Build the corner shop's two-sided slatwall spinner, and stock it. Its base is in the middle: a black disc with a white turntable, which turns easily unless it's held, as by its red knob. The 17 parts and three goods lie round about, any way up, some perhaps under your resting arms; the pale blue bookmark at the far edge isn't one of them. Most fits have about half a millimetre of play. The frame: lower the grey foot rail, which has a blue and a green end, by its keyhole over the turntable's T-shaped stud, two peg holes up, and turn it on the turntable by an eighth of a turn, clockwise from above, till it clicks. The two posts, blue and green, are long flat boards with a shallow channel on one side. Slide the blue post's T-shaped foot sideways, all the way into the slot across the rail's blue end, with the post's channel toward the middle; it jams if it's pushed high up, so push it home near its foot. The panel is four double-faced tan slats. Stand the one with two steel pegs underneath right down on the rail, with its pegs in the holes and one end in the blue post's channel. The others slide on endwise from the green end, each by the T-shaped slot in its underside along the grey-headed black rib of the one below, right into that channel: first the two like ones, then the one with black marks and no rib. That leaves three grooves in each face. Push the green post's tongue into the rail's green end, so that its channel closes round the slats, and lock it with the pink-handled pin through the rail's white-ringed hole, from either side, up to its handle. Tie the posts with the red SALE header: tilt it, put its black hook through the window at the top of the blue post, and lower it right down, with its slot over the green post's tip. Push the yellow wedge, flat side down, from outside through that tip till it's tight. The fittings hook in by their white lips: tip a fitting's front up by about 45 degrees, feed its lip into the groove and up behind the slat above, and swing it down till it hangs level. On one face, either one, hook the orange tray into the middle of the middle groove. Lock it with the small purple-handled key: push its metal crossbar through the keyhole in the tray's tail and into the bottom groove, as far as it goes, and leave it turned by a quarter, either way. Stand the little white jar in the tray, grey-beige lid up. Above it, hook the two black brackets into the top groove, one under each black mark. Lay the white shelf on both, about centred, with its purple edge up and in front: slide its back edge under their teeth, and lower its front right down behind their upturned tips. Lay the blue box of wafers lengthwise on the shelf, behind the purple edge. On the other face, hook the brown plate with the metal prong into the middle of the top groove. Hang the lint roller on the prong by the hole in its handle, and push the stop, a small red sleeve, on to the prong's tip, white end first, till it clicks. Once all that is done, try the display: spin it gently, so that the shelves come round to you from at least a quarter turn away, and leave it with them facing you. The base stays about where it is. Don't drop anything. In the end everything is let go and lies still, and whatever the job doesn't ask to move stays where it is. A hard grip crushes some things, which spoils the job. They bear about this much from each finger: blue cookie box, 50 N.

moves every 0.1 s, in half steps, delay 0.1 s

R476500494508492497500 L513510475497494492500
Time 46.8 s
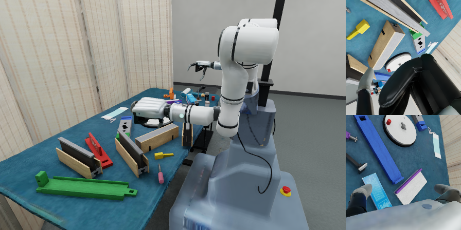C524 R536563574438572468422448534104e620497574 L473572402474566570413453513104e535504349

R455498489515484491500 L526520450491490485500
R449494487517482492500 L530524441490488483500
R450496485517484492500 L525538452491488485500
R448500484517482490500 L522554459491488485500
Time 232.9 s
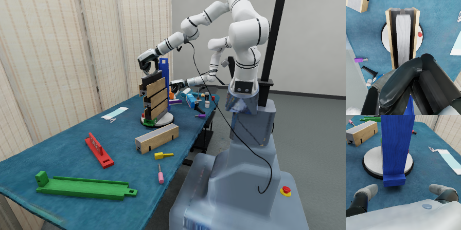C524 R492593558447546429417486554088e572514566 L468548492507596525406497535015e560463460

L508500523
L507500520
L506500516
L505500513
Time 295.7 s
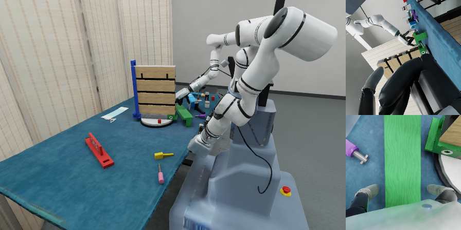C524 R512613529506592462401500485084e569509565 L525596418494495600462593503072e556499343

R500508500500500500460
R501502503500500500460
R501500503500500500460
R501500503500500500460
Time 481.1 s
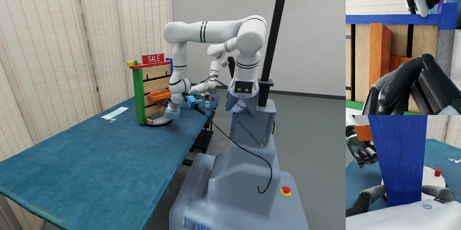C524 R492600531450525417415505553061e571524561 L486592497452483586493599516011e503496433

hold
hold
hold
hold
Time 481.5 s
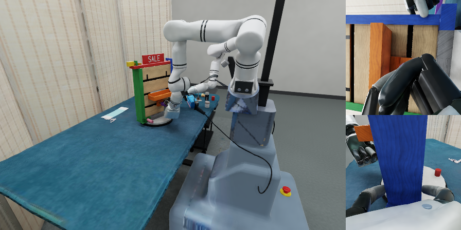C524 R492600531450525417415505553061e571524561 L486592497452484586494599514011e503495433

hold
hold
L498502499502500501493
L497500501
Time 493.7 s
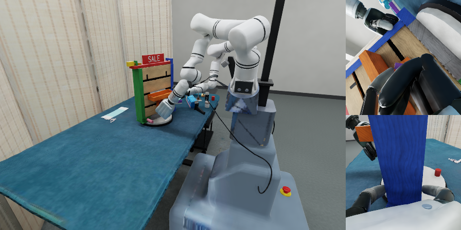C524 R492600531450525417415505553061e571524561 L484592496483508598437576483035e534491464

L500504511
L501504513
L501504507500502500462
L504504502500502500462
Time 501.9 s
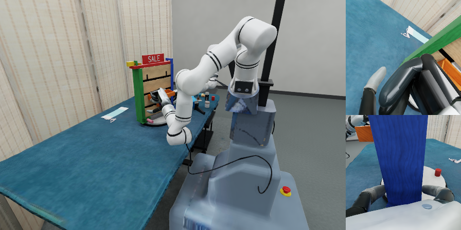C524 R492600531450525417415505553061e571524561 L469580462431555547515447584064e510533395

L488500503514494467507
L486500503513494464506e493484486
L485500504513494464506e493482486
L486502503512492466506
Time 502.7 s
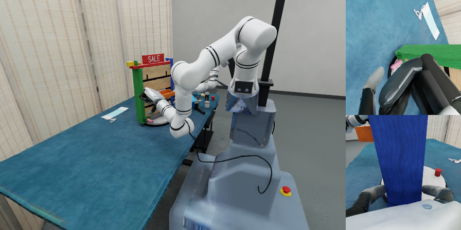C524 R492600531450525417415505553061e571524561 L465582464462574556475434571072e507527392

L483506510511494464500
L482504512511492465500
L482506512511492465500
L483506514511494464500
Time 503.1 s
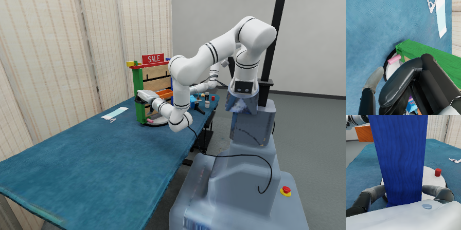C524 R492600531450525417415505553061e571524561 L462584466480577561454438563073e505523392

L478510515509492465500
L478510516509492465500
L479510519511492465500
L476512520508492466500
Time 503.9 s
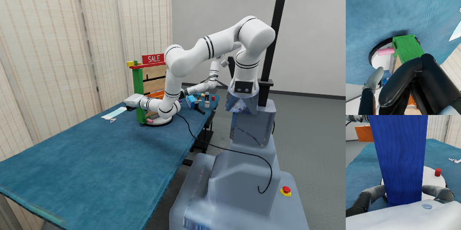C524 R492600531450525417415505553061e571524561 L452591475514568572419465548073e501517397

L478520532502496481500
L493518527501498494500
L503518529
L510522526
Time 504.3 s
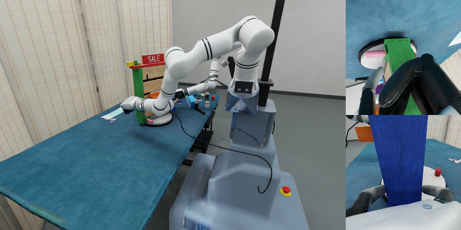C524 R492600531450525417415505553061e571524561 L449596481519565573415474545073e502519403

L505514519
L502510516
L501506513
L502506512
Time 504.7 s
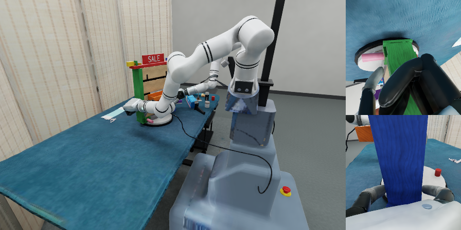C524 R492600531450525417415505553061e571524561 L450599485519565574415474545073e503523406

L501506513
L503508514
L503508514
L501504509
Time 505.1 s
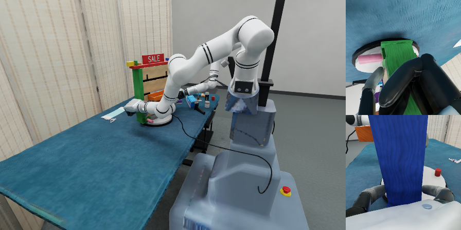C524 R492600531450525417415505553061e571524561 L450601487519565574415474545073e504525408

L500500504
L499496502500500500480
L499498502500500500480
L497496501499500502492
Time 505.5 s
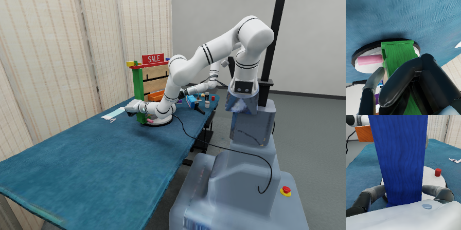C524 R492600531450525417415505553061e571524561 L451601488519565573415474546067e504525408

L497496501
L497496501
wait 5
R501500494 L499498493
R502500486 L499498487
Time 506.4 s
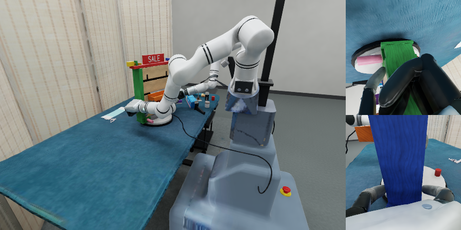C524 R492600531450525417415505553061e571524561 L451601488519566573415474546064e504525408

R501500487 L499498487
R501500487 L499498487
R500500485 L500498485
R500500485 L497498486
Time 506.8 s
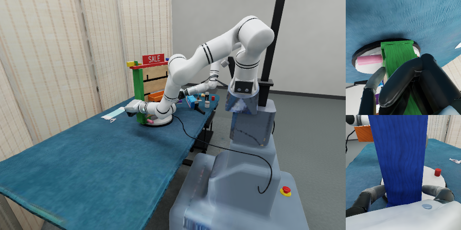C524 R492600529450525417415505553061e571525561 L451601486520566573415474546064e504525407

R500500485 L497498486
R501500483 L501498483
R503500484 L500498485
R502500490 L498498490
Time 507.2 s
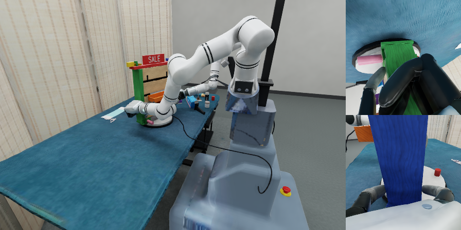C524 R492600527450525417415505553061e571525560 L451601483519566573415474546064e504524405

R501500494 L498498495
R500500496 L497500497
R500500496 L497500497
R500500496 L497498497
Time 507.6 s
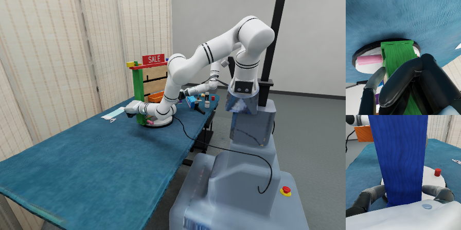C524 R493600527450525417415505553061e570525560 L451601483520566573415474546064e503524405

R500500496
hold
hold
hold
R500500500500500500530 L500498500500500500530
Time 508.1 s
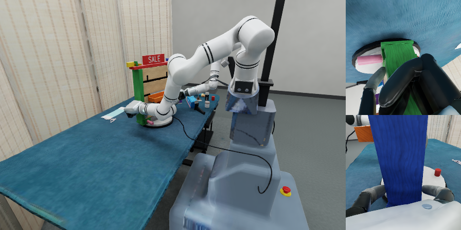C524 R492600526450525417415505553061e570525560 L451601483519566573415474546064e504524405

R500500500500500500530 L499498502502500501530
R500500504500500500515 L503504503500500500514
R497500516502504501505 L512512503497502497505
R498500514 L512508503
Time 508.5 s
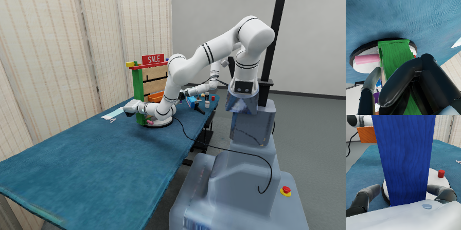C524 R493600524451524416415506552079e570526560 L450600483518565574415472545082e504524405

R500500511 L507506503
R508494521 L502494490
R514492532 L498484480
R517492531 L492480473
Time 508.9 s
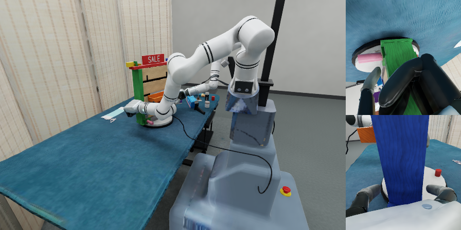C524 R493599528450525417415505553079e571525561 L451599482519565573415473546082e503523404

R511496516 L498490484
R510498513 L501492487
R510496513 L499490487
R511496516 L496490485
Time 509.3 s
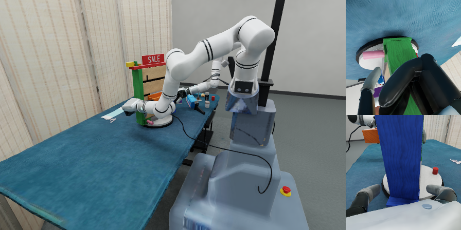C524 R496598532450525417415505553079e573523563 L450596478519565573415473546082e502519401

R508496512 L499492487
R508498512 L501494487
R508496512 L498492488
R508498512 L498492488
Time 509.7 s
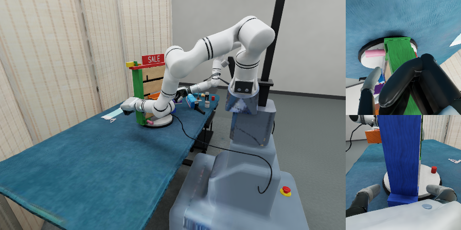C524 R497598534450525417415505553079e574522564 L449594476519565573415473546082e501517399

R506498507 L499496491
L502500496
L503502499
hold
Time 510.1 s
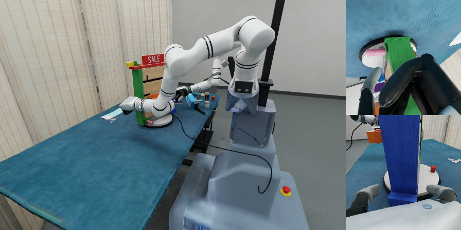C524 R498597536450525417415505553079e575521565 L449593475519565573415473546082e501515398

hold
R513496501511496500500 L500474489496502509500
R524490504520494500500 L497444481494502519500
R527486507522494501500 L492426479495502522500
R519492506513498501500 L497452488497502512500
R522492505514498502500 L496452489497502512500
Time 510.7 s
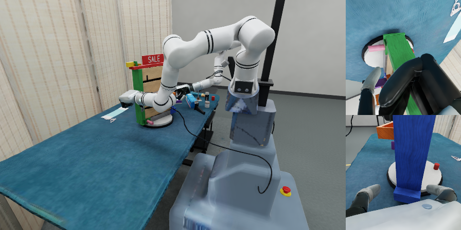C524 R502596536453535419413498550079e576518566 L448583471512570570419466548082e500508395

R529490504522496501500 L498442484495504517500
R533488505522494501500 L493426482495504522500
R523492503513496501500 L497452488496502514500
R524492504513498501500 L498454488497502512500
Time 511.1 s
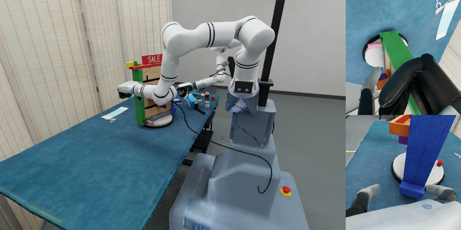C524 R508594537455546423412491546080e577516568 L447572468505574567425458551082e500500391

R532492503520496500500 L499442482494504515500
R535490504522494501500 L493426480494504519500
R523492503514496502500 L497452488496502514500
R524494504514498502496 L498456488497502512500
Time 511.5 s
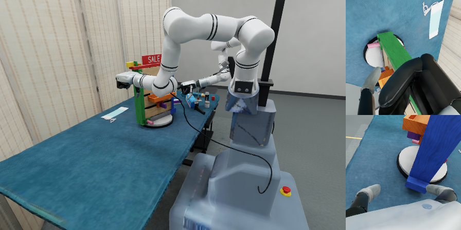C524 R514592538458555428410485541080e579514569 L446560464498576565431452554082e501491388

R532494503520496500500 L498444484494502515500
R536492502522494501500 L492426479493502521500
R523494501514496502500 L497452488496504514500
R525496502513498501500 L497454486497504512500
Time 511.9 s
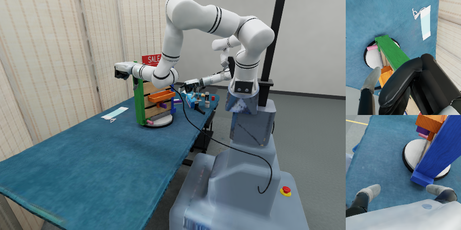C524 R520591538459565435409479536080e580513570 L445549461490578562437447557083e504483386

R532494503520496500500 L497444481494502515500
R537494501522494501500 L494428478494502519500
R523494501513496501500 L498452488497502512500
R525498502513496499494 L497454486497502512500
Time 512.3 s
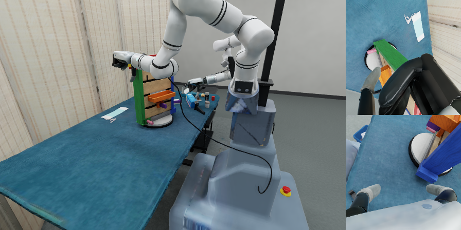C524 R526590539461572443408474529080e583514571 L444538457483579559444443560083e507475383

R531498505522496501494 L497444481494504515500
R536496502522496501500 L493430475494504519500
R522498499513496501500 L497454486496502514500
R522498499513496501500 L497456486494502513500
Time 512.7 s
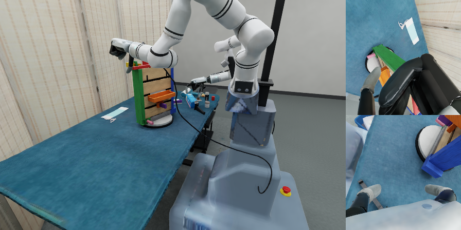C524 R532589540462580453407470523076e585515571 L443527453476578557452439563083e512468381

R530500502519494502500 L496444479494502515500
R535500500520494500500 L492430473494502519500
R522500501513498499500 L496456483496502514500
R520500498513498501493e523510503 L495456482496502514500
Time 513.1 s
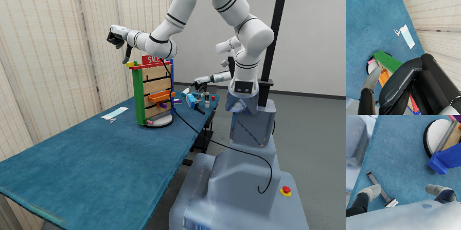C524 R537589540464585462407467515076e588517571 L443516449468577555459437566083e517462380

R526500500521494502493e529512504 L493446475494502515500
R530500502522494501500 L490432467493502521500
R522502501513496501500 L495456481494502515500
R522502499513496501500 L494462473494502515500
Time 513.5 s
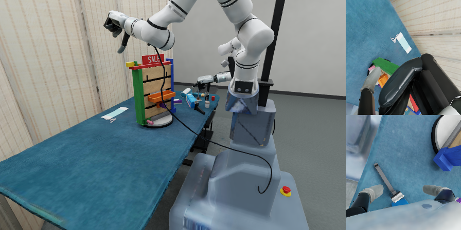C524 R542589541464589473407464507068e592519572 L441505444460575552468435569083e521458378

R527504503522496501500 L491454461493504521500
R530504502522496501500e539510501 L486444452492502525500
R533506503528492501494e548510501 L492470473494500513500
R538508508534490502494 L499490493
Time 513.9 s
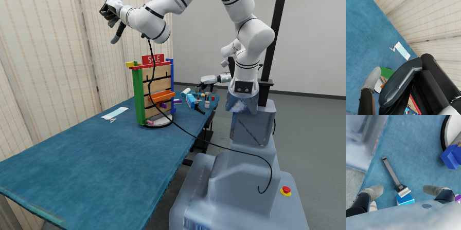C524 R548589541464592487407464497066e597521571 L440496437452572550478435572083e523457377

R538510508534492502500
R537510505534492502500
R533512505534492502500e547514492
R532514507534490502500e550512491
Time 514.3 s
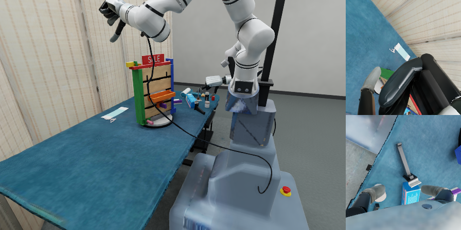C524 R555591544463592510408465481061e605525570 L440495437451572550478435573083e524456377

R528516510534490502500
R525518508534492502500
R523520508534492502500
R522520509534490502500e533516484
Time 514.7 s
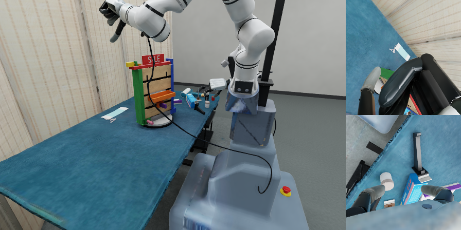C524 R561594546461586531410472467061e612529568 L440495437451572549478435573083e524456377

R519520512534490502500e533514484
R516524513537492501500
R510526511537492501500
R509526510534490502500
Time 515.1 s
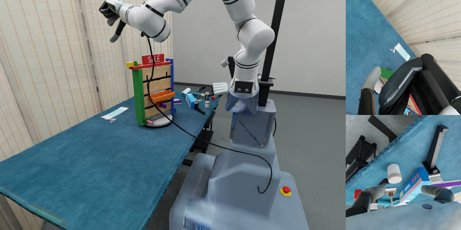C524 R565599549457575551413482454061e618533564 L440495437451572549478435573083e524456377

R505524513532490501500
R503522512528492501500
R502520510523496501500
R501516507519496502500
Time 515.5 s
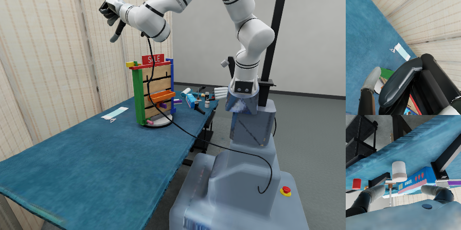C524 R566603551453562563416492446061e619537560 L440495437451572549478435573083e524456377

R499514506515496500500
R499514508515496500500
R499514506515498500500
R499514506515498500500
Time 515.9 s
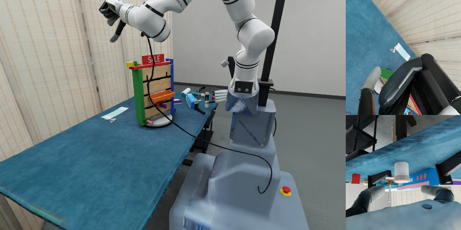C524 R566606553451554569418498443061e620540558 L440495437451572549478435573083e524456377

R500508504508498501500
R499504502
R498500499
hold
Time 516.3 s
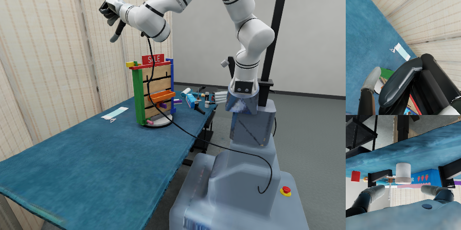C524 R567607554450550571419501442061e621542556 L440495437451572549478435573083e524456377

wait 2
R490508513
R483516523
R483516525
R486514518
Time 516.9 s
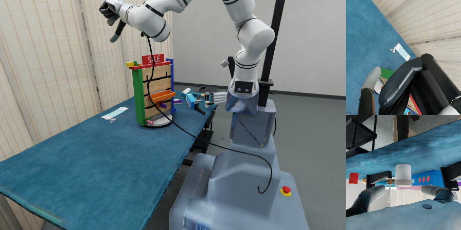C524 R565609557450550571419501442061e620542555 L440495437451572549478435573083e524456377

R487512514
R490508513
R491508511
R492506508
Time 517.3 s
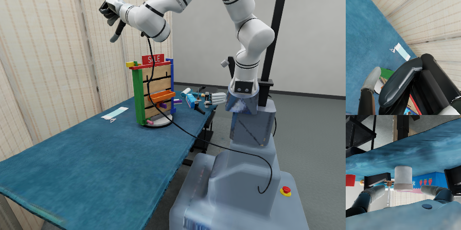C524 R563611560450550571419501442061e619543555 L440495437451572549478435573083e524456377

R493506506
R492508509
R492508509
R495504507500500500460
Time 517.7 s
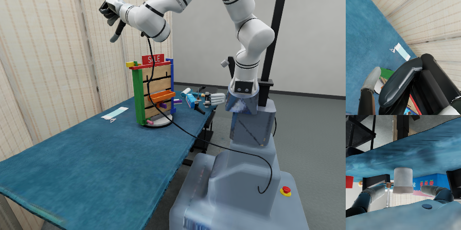C524 R561612561450550571419501442061e619544554 L440495437451572549478435573083e524456377

R497502501500500500460
R498500499500500500472
R498500499500500500472
R499500502500500500472
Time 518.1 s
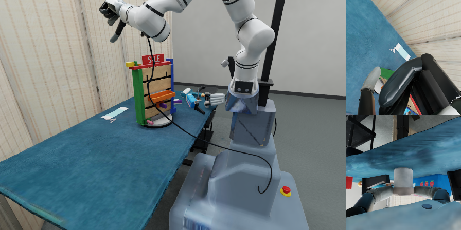C524 R561613561450550571419501442034e618544554 L440495437451572549478435573083e524456377

hold
hold
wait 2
R500478500
R500456500
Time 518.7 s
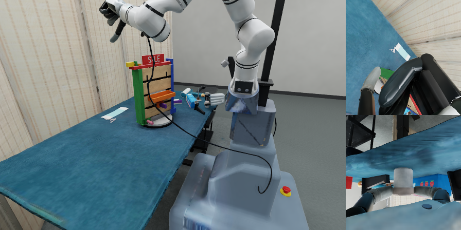C524 R561612562450550571419501442034e618543555 L440495437451572549478435573083e524456377

R500446500
R501444498
R501466498
R501490498
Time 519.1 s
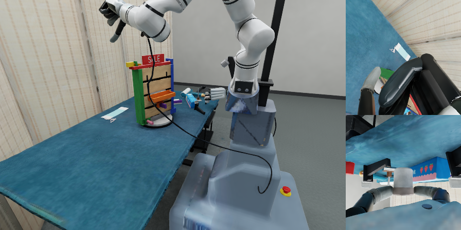C524 R561602562450550571419501442034e616536562 L440495437451572549478435573083e524456377

hold
hold
R480464476500488500490
R459428454500476500490
R447418442498472499490
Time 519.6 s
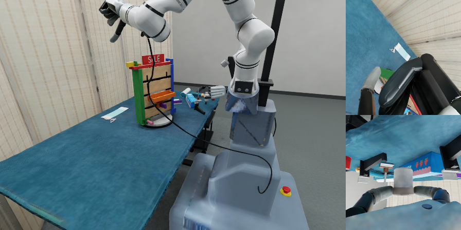C524 R558597559446549568422501437034e613532565 L440495437451572549478435573083e524456377

R445428435498474499490
R450446439498480499490
R458460447498484499490
R460466450498486499490
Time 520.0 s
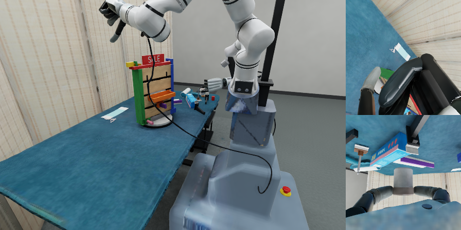C524 R547583546436550558433501426034e602521572 L440495437451572549478435573083e524456377

R475476467500492500490
R473478467500492500490
R464476456500490500490
R456470451499488502490
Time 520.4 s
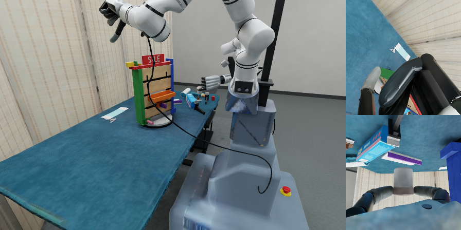C524 R541578538432550553439501421034e596516573 L440495437451572549478435573083e524456377

R472480468500492500490
R470482468500492500490
R462480457500492500490
R454474450500490500490e468480497
